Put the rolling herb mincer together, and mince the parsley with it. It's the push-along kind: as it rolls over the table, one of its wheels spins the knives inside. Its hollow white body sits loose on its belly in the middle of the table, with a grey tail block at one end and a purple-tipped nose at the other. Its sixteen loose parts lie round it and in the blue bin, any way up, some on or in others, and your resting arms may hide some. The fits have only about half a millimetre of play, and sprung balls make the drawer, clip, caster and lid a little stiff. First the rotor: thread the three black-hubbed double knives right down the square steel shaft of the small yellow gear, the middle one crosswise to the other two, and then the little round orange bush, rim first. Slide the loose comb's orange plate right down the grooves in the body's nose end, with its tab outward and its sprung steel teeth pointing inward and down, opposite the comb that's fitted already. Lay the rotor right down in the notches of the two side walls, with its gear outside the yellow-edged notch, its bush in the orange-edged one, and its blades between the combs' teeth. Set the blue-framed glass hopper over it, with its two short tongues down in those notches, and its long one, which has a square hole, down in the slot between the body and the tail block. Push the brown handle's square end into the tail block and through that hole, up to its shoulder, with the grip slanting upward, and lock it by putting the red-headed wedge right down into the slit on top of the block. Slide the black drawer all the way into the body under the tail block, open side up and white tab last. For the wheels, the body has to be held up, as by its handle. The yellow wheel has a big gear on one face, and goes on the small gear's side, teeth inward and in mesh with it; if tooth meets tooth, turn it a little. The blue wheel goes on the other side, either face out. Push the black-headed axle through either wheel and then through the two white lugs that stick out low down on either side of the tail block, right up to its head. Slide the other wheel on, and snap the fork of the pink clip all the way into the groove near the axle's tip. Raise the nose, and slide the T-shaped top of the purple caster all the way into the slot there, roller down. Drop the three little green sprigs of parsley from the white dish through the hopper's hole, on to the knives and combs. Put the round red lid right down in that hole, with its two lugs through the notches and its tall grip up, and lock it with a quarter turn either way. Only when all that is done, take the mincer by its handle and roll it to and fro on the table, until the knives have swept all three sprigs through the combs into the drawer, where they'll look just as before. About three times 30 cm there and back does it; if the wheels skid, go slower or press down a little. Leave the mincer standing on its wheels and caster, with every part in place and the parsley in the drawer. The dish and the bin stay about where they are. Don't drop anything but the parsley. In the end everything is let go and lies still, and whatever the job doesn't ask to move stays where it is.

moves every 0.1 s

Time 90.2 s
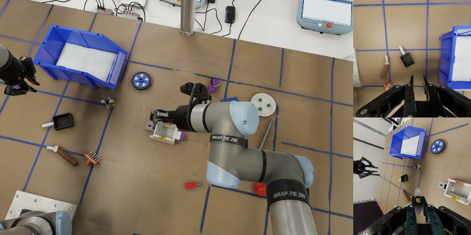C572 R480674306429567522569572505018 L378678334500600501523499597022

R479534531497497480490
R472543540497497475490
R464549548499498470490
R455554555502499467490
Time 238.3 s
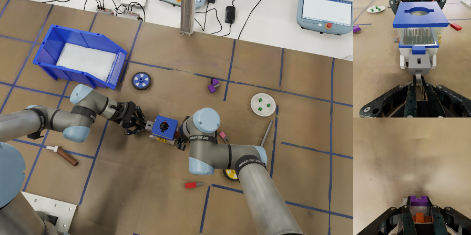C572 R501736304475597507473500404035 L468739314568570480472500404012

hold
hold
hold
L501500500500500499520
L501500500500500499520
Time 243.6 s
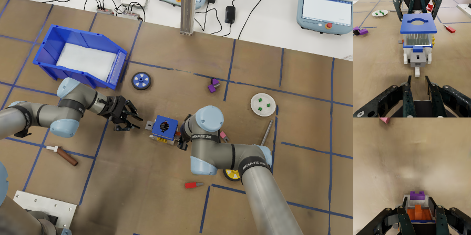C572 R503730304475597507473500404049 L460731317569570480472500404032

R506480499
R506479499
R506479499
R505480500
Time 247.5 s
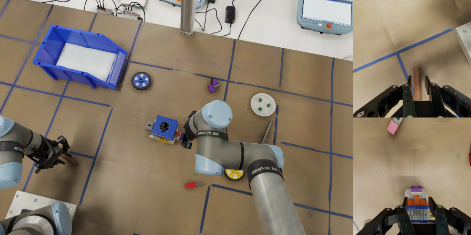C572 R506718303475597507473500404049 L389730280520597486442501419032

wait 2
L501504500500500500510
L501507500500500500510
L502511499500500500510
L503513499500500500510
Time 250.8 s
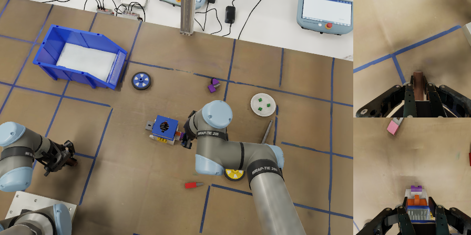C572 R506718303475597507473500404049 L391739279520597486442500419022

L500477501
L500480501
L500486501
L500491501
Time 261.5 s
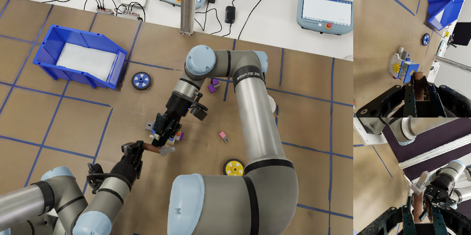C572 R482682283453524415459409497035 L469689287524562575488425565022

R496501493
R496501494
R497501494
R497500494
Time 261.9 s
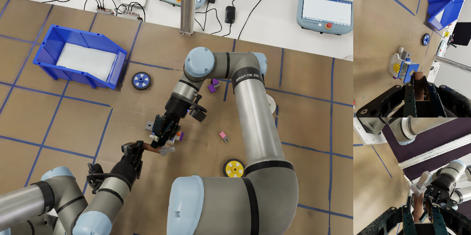C572 R481683282453524415459409497035 L469689287524562575488425565022

R497500494
R497500495
R497500495
R497500495
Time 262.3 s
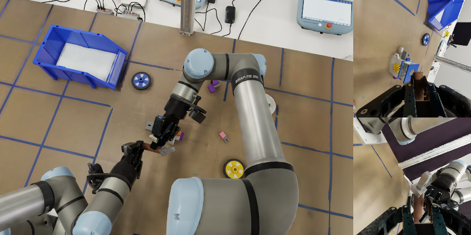C572 R481683281453524415459409497035 L469689287524562575488425565022

R498500496
R498500496
R498500496
R498500496
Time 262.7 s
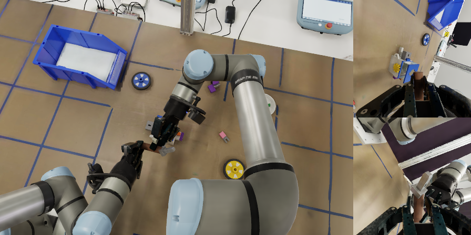C572 R481683281453524415459409497035 L469689287524562575488425565022

R497500495
R497500495
R497500495
R498500496500501500464
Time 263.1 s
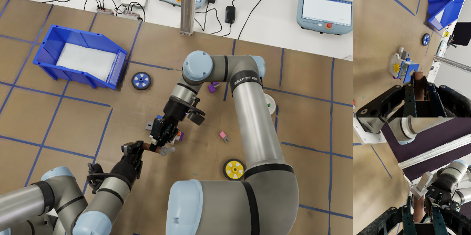C572 R480683280453524415459409497035 L469689287524562575488425565022

R499500497500501500464
R499500498500500500464
hold
R500499499500500500476
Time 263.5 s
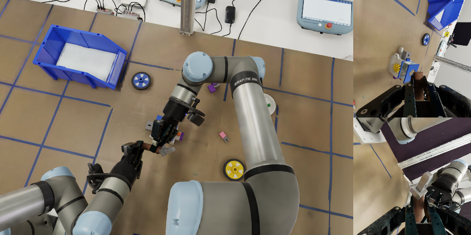C572 R480684279453524415459409497023 L469689287524562575488425565022

R500499499500500500477
R500499499500500500477
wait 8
L500500500500499500514
L500500500500499500512
L500500500500499500512
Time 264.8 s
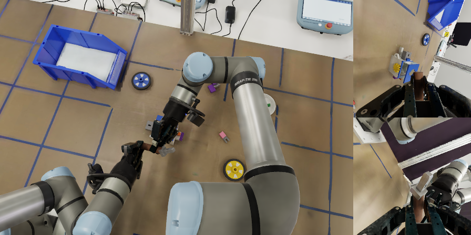C572 R480683279453524415459409497023 L469689287524562575488425565022

L500500500500500500512
L500500500500500500512
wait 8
L498496496
L497492491
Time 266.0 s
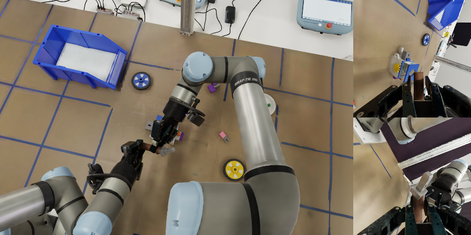C572 R480683279453524415459409497023 L469689287524562575488425565034

L496491489
L495488486
L495487485
L495487486
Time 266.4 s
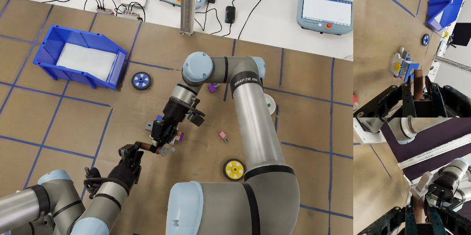C572 R480683279453524415459409497023 L468686284524562575488425565034

L495487485
L495486484
L495487485
L496490489
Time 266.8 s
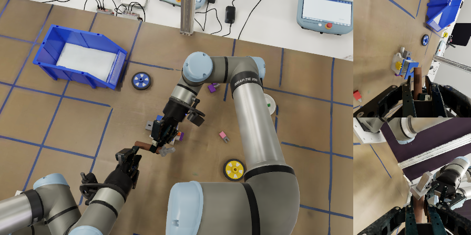C572 R480683279453524415459409497023 L467683280524562575488425565034

L497494493
L498496496
L499498498
hold
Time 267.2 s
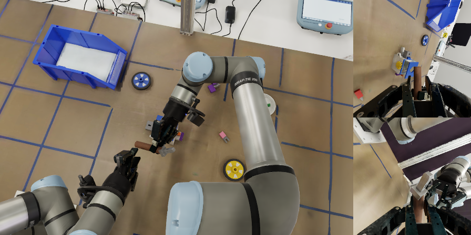C572 R480683279453524415459409497023 L466682279524562575488425565034

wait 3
R496503504503500501490
R493506508505500503490
R490509510507500504490
R488511513508500505490
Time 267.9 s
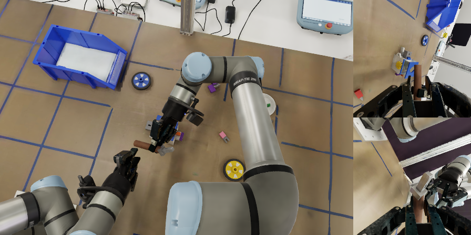C572 R479684280453526416460408494023 L466682279524562575488425565034

R486511515509500506490
R485512516509500506490
R485512516509500506490
R485513517509500506490
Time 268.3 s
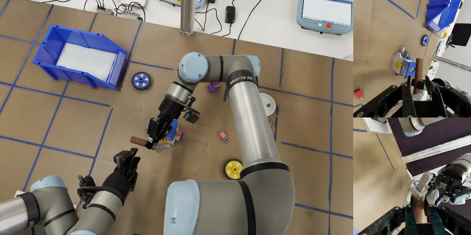C572 R475687284451529418465407488023 L466682279524562575488425565034

R486511515508500505490
R486511515509500505490
R486511515509500505490
R485512516509500506490
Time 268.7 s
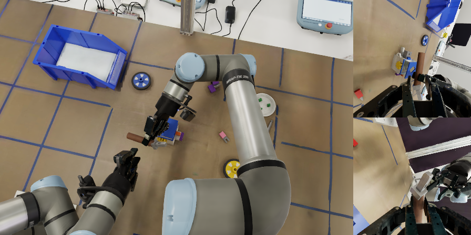C572 R472690287450533420469407481023 L466682279524562575488425565034

R485512516510499506490
R485513517510499506490
R486511515509500505490
R486511515508500505490
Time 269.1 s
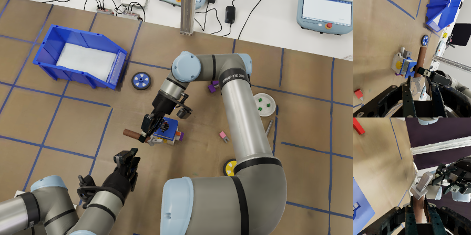C572 R468693291449537422474407474023 L466682279524562575488425565034

R486511515508500506490
R486511516509500506490
R485512516509500506490
R485512517510500506490
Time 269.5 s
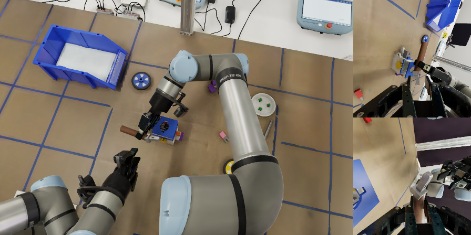C572 R465696294447539425478408468023 L466682279524562575488425565034

R486511515509500505490
R486511515509500506490
R486511515509500506490
R485512516509500506490
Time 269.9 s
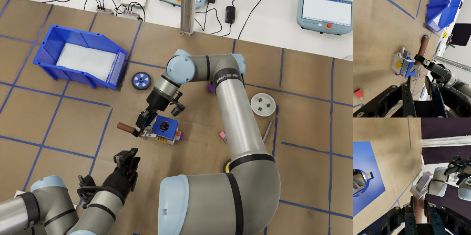C572 R462699297445542428482410461023 L466682279524562575488425565034

R485512516509500506490
R484512517509500506490
R486511515508499505490
R486511515509499505490
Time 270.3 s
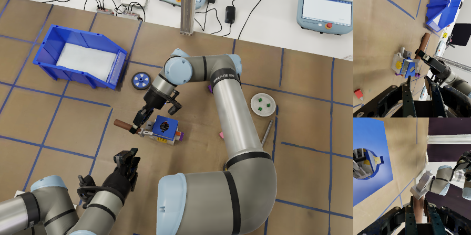C572 R458702301443544431487412455023 L466682279524562575488425565034

R486511515509499505490
R486511516509500506490
R485512516509500506490
R485512517510500506490
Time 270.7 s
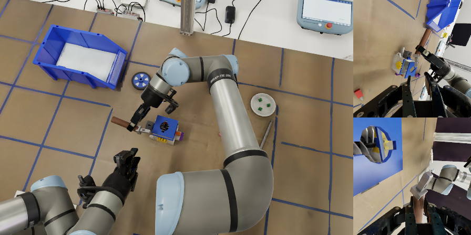C572 R455704304441546434491415448023 L466682279524562575488425565034

R486510515509500506490
R486510515509500506490
R486511515509500506490
R485512515509500506490
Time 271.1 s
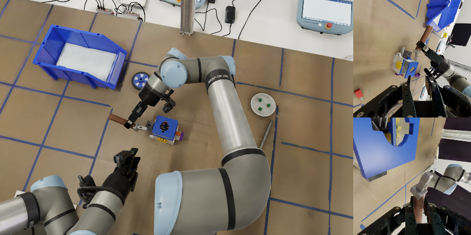C572 R452707308439548437495419442023 L466682279524562575488425565034

R485512516509500506490
R485513516509500506490
R486511514508500505490
R487511514508500505490
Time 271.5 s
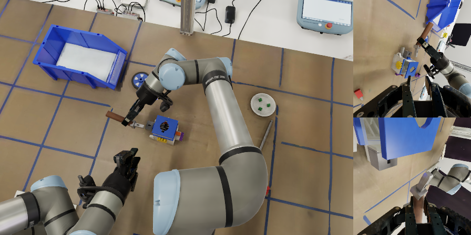C572 R448710312436550441499423436023 L466682279524562575488425565034

R487510513507500505490
R488509512507500505490
R489509511507500504490
R490508511506500504490
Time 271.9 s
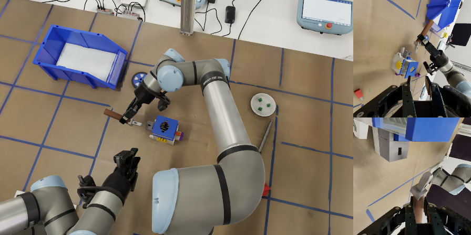C572 R445712314435551444502427432023 L466682279524562575488425565034

R490508510506500503490
R491507509505500503490
R492506508505500503490
R493506507504500503490
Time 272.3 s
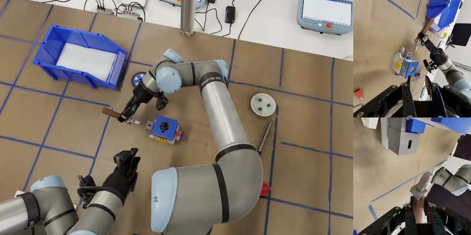C572 R443714317433551446504430429023 L466682279524562575488425565034

R494505506504500503490
R495504505503500502490
R495504505503500502490
R495504504
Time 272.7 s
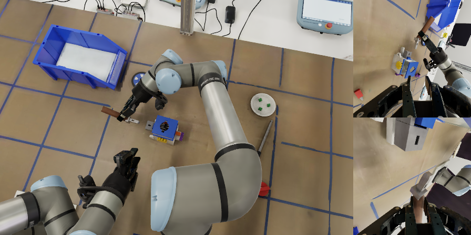C572 R442715318432552448505432427023 L466682279524562575488425565034

R496503504
R496503504502500502490
R496503504
R496502504
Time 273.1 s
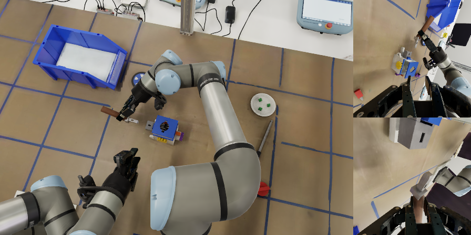C572 R441716319432551448506433426023 L466682279524562575488425565034

R497502504502500501490
R497502504502500501490
R497501504503500501490
R497501504
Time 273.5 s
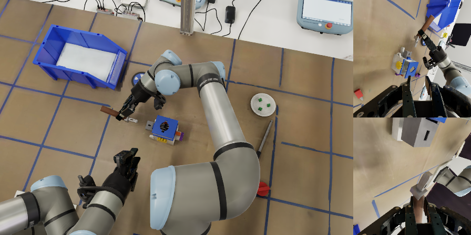C572 R440716319431552449506434425023 L466682279524562575488425565034

R497502504
R497502503502500501490
R497502503
R497502503502500502490
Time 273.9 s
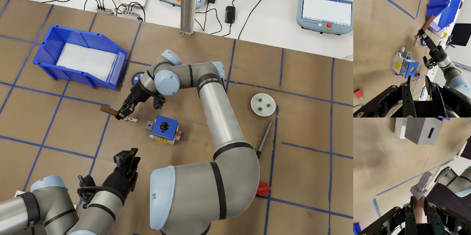C572 R440716320431552450507435424023 L466682279524562575488425565034

R497502503
R497502502
R498501501
R499501501
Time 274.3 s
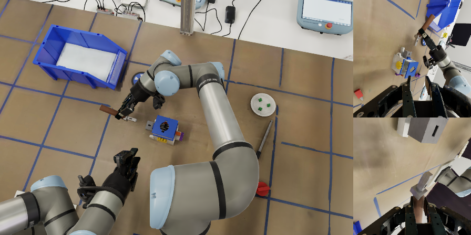C572 R439717321430552450508436423023 L466682279524562575488425565034

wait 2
R497504501
R495508502500499500490
R493512502
R491514503
R491515503
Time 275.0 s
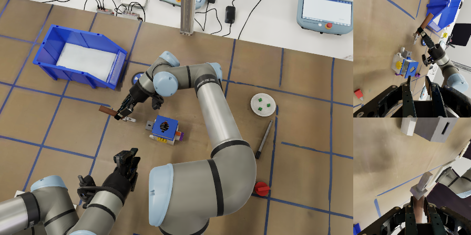C572 R438720321431551450508436423023 L466682279524562575488425565034

R491515503
R490515503500499499490
R490515503
R497511501
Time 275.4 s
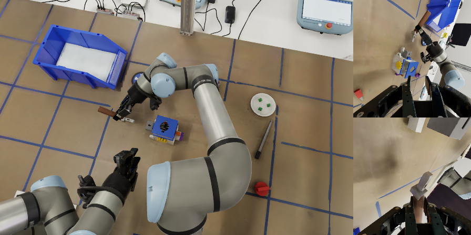C572 R435723321431552449509436423023 L466682279524562575488425565034

R504508500
R510504498
R514502497
R518501496
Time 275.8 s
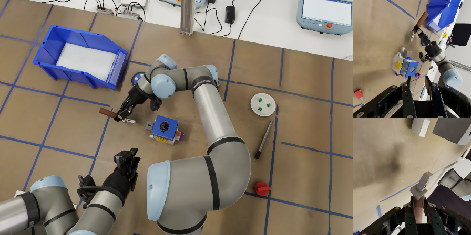C572 R437725321431552449509436424023 L466682279524562575488425565034

R518499496
R515498497
R514498497
R514498497
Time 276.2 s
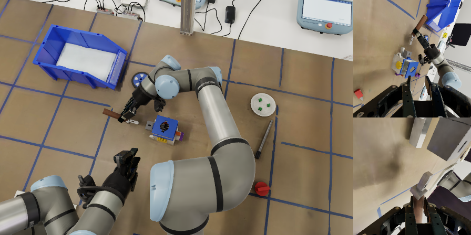C572 R440726320431552449509436424023 L466682279524562575488425565034

R513498497
R512498497
R512497497
R511497497
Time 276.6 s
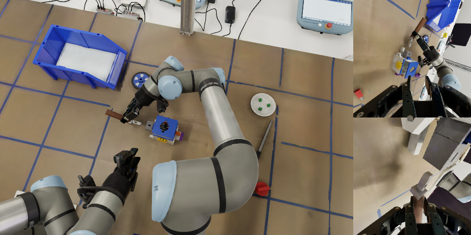C572 R443726319431552449509436424023 L466682279524562575488425565034

R510497498
R509498498
R508498499
R507498499
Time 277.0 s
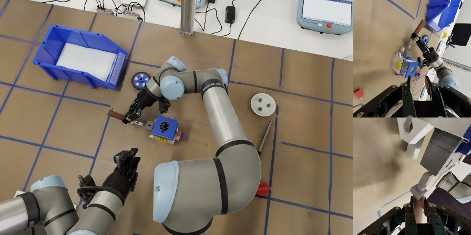C572 R445725319431552449509436424023 L466682279524562575488425565034

R507498499
R506498499
R506498499
R506498499
